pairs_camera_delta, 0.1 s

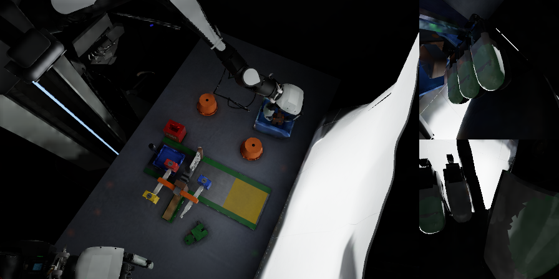R -205 309 605, 29 4 96, -95 -5 29, 95, tips 29 132 73, 30 10 82, 22 75 8, 38 73 -4, 53 71 -16. L 254 -79 902, -3 71 70, 99 11 -7, 38, tips 26 -105 80, 26 -40 82, 19 -74 16, 36 -73 4, 52 -73 -8. Camera 850, 0 -37 -93

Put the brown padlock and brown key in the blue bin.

L: position x=+7 y=-9 z=-2 rotation rx=+1.0 ry=+1.2 rz=-1.0 grip=-38 thumb thumb_x=+0 thumb_y=+0 thumb_z=+0 index index_x=+0 index_y=+0 index_z=+0
